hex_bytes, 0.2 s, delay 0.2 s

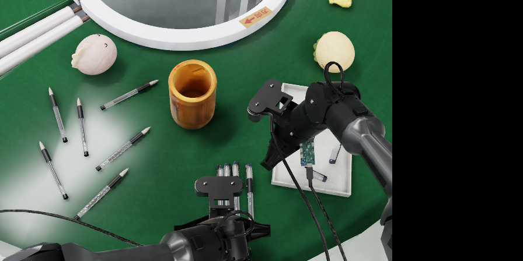R 170 772 369, -18 97 16, -60 2 -80, 24. L 59 830 220, 4 94 34, -100 4 0, 5. Camera 850, 2 89 45, 100 -2 0

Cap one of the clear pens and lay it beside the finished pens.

8187BA80281D7FC8B3B0281E7FD8358077FF7FEFFF
